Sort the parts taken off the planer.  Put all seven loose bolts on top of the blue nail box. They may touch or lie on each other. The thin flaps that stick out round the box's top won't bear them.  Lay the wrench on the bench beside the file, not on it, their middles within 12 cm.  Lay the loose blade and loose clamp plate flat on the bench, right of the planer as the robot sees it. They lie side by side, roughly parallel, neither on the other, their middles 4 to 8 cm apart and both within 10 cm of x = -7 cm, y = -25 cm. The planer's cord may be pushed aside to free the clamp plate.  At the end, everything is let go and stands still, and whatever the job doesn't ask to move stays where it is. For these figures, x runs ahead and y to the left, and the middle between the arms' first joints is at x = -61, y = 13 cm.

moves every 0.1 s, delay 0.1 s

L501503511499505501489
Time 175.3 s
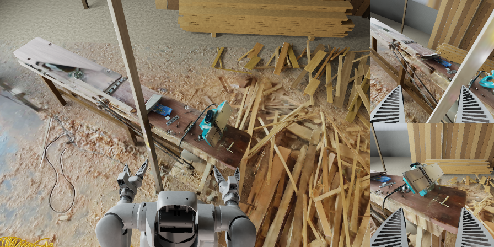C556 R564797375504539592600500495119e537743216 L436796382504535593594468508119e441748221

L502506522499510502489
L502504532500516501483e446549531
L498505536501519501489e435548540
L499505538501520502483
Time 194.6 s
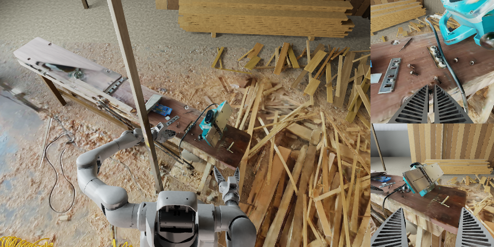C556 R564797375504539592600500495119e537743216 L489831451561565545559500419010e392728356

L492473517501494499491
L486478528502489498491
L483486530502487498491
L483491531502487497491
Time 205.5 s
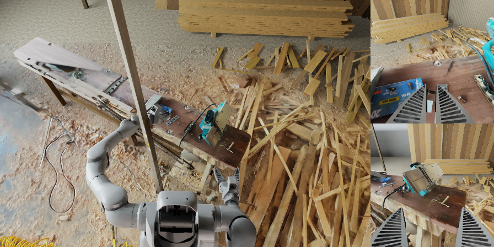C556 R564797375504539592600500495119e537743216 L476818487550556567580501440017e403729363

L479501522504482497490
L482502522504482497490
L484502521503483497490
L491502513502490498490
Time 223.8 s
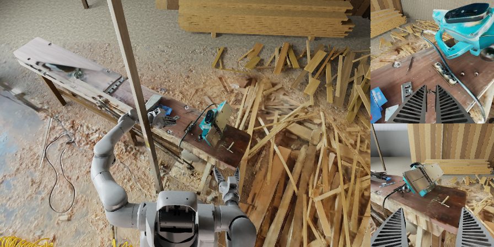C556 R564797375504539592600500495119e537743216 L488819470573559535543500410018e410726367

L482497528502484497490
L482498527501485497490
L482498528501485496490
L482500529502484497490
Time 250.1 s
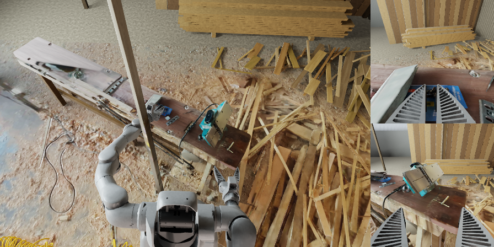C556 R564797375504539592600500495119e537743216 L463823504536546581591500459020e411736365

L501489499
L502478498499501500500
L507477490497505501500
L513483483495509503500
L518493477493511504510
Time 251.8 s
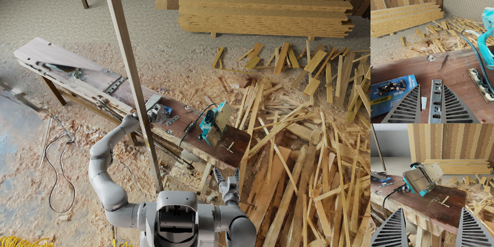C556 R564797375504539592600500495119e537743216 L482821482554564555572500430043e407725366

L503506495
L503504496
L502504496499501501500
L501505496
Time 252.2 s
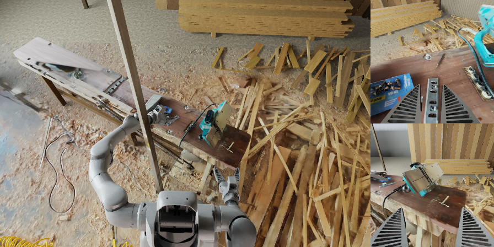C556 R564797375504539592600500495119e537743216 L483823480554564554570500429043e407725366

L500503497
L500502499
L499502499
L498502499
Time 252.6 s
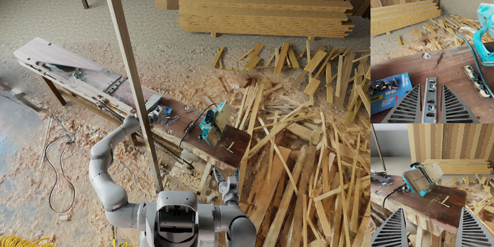C556 R564797375504539592600500495119e537743216 L483824480554565553570500429043e407725366

L498502499
L498502499
L498502499
L498501500
L498501500
L498501500
L498501500
L498501500
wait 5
L501506503499500499500
L502511504498500498500
L506512503
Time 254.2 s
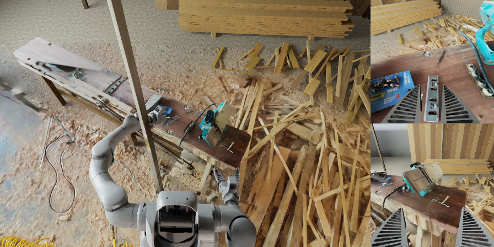C556 R564797375504539592600500495119e537743216 L482826481554565553571498429043e409726367

L506508502
L505507501
L505507500500501499500
L505507499
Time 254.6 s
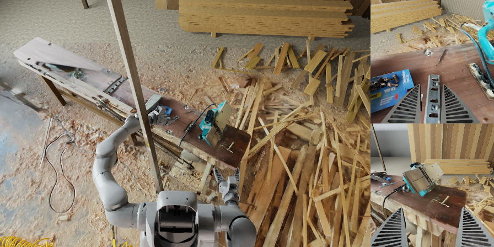C556 R564797375504539592600500495119e537743216 L483829482555565552571497429043e413728368

L505507500
L504505500
L505504499
L505503499
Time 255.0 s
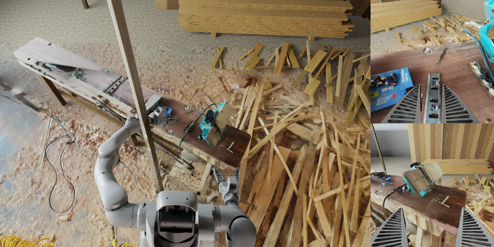C556 R564797375504539592600500495119e537743216 L484830482555565552571497429043e415729369

L504504499
L504504500
L504503499
L504501499
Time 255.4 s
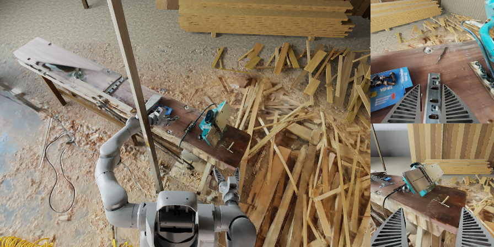C556 R564797375504539592600500495119e537743216 L484832483555565552571497429043e416730369

L503500498
L503500499
L503500499
L503500499
L503500499
L503500499
L503500499
L503500499
L503500499
L502501499
hold
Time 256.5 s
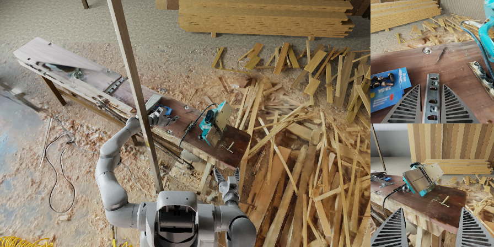C556 R564797375504539592600500495119e537743216 L485832482555565552570497429043e416730369

hold
hold
L501502499
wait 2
L500501500499500500460
L500501500499500500460
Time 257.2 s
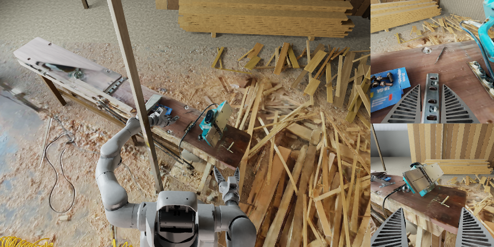C556 R564797375504539592600500495119e537743216 L485832482556565552570497429027e416730369

L500500500500500500474
L500500500500500500474
L500500500500500500474
hold
L502490499499497499490
L504481499498495497490
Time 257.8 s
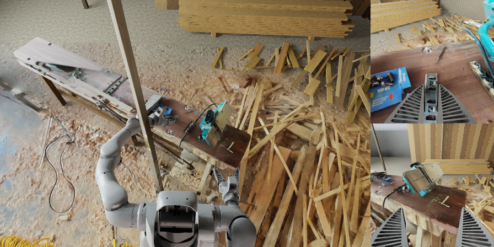C556 R564797375504539592600500495119e537743216 L485832482555565552571497430027e415730368

L507479500496490494490
L508483500494486493490
L510491496494486492490
L510496495494486492490
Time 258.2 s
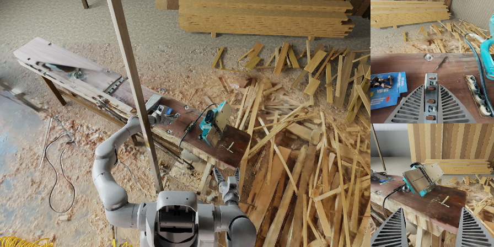C556 R564797375504539592600500495119e537743216 L489824482552563557581485443027e410729367

L509502494494486492490
L509505494495488493490
L507505495497492495490
L505503498499495497490
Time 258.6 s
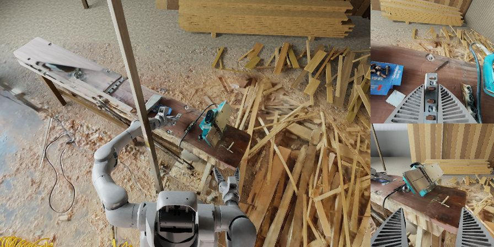C556 R564797375504539592600500495119e537743216 L492826480548563561587474458027e408733365

L503503500500497498490
L502503501
L502502501500498498490
L502502502500498498490
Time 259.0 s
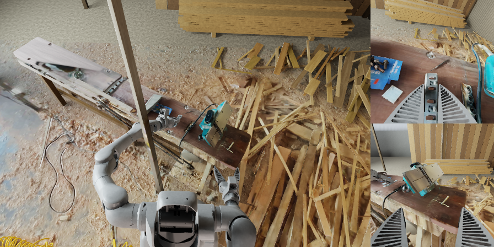C556 R564797375504539592600500495119e537743216 L493828479547563562588473461027e409735364

L502503502499498498490
L501500502
L501498502
L500497501
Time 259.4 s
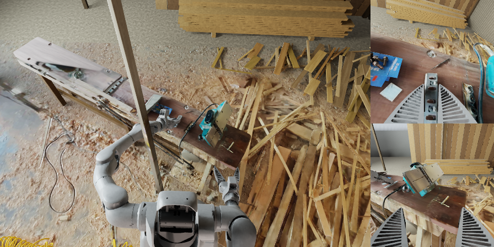C556 R564797375504539592600500495119e537743216 L493829479547563562588472462027e409736364

L500497501
L500496502
L500496502
L500496502
L500496502
L500496502
L500496502
L500497501
L500498501
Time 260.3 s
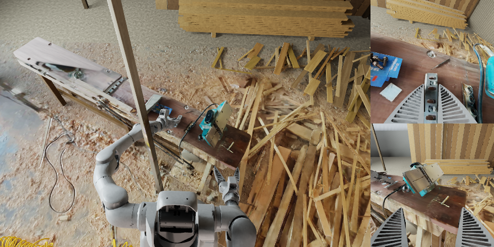C556 R564797375504539592600500495119e537743216 L493829479547563562588471462027e409736364

hold
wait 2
R492502508499500500494 L500499501500499500516
R484505516499499501494 L500499501500499500516
R477504521499497502489 L498488500501500500515
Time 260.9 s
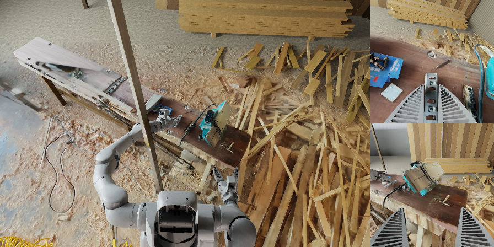C556 R561799378504540591600501496113e538747218 L493828480547562563588471463038e408736364

R474505521498495502493 L496478499
R473505523498495502490 L483476498503501503500
R473505524497497501493 L473479496504501504500
R475505525497498501489 L466483496504501505500
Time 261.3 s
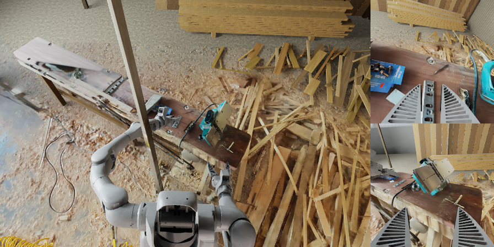C556 R551803386497545589600504501098e539760226 L489820479546561564588474461041e403733361

R476504527497499501493 L465486496505501505500
R477505528497500501490 L465487496505502505500
R477504528497500500493 L466488496505502505500
R478504528498500500490 L466489496505501505500
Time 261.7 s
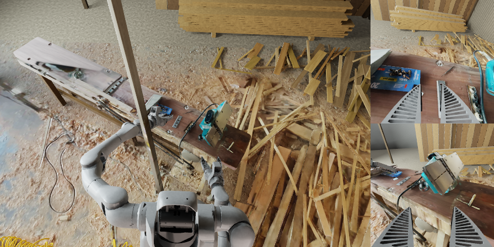C556 R540806397496550586600506502082e537774242 L474813478544559568589483458041e392728355

R479503529498501501493 L467489496505501505500
R479504529498501501490 L466492495505502505500
R479503529499501501493 L465494494505502505500
R479503529499502500489 L464495493505502504500
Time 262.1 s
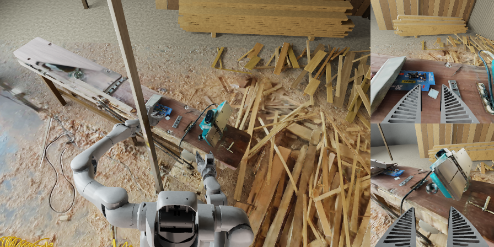C556 R532809406496552585600507501070e532781255 L462809478542556572589491455041e386725350

R479503529499502500493 L465496493505502504500
R478502530499502501490 L466497494505502505500
R479502530499503501493 L469497494504502504500
R479502530499503500493 L482500495502501502500
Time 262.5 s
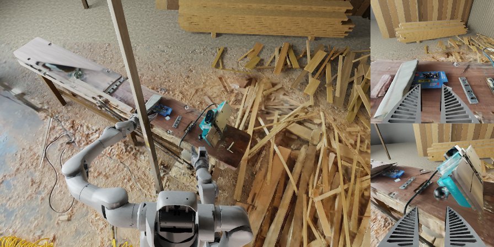C556 R524811418498554584600508497055e525783268 L449805477541552575588499452041e381723344

R479502529499503500500 L493503496
R479501530499503500500 L500505497
R478500531499502500500e488500534 L500505497
R478498532499502500500e491499535 L500505497
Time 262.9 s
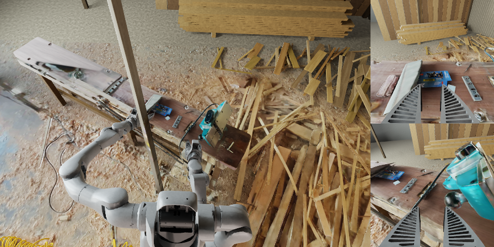C556 R516814430502557582599507492052e517782281 L447805477541552575588499452041e380722343

R480499532499503500500 L500504498
R480499532499503500500 L501504498
R481499532499503500500e490493534 L501504498
R483499533499504499500e494494536 L500504498
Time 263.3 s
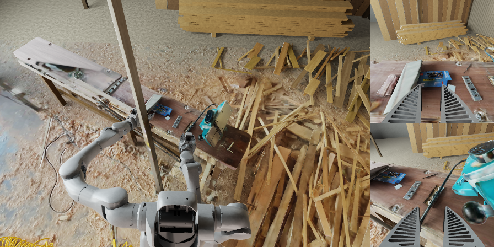C556 R509815440505559580599507489052e513780293 L447805477541552575588499452041e380722343

R484498534500504499500 L500504498
R483498534499503499500 L501504498
R482499533499503499500 L501504498
R481497533499503499500 L500504498
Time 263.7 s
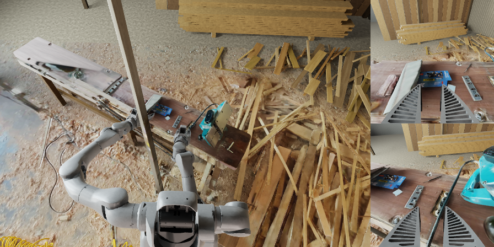C556 R502817454511561578599504483052e511775309 L447805477541552575588499452041e380722343

R483498534499504499500 L500504498
R485498535499504499500 L501504498
R487498533499504498500 L501504498
R492495523 L500504498
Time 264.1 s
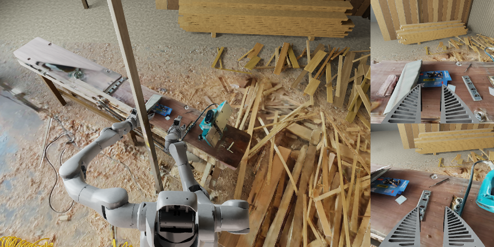C556 R497819465516563576598502479052e511770321 L447805477541552575588499452041e380722343

R493496519500502499500 L500504498
R491500517 L501504498
R492499517500501500500 L501504498
R494498514500501500500 L500504498
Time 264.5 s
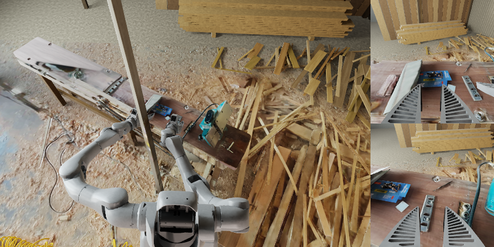C556 R494820471518564575597501477052e511765330 L447805477541552575588499452041e380722343

R496500509 L500504498
R497502506 L501504498
R496504503500500500500 L501504498
R496503503 L500504498
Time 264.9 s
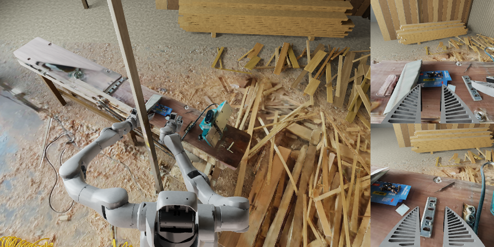C556 R494822473519564574597500476052e512762333 L447805477541552575588499452041e380722343

R497502503e505498507 L500504498
R497502503e505499507 L501504498
R503503505 L501504498
R501501503 L500504498
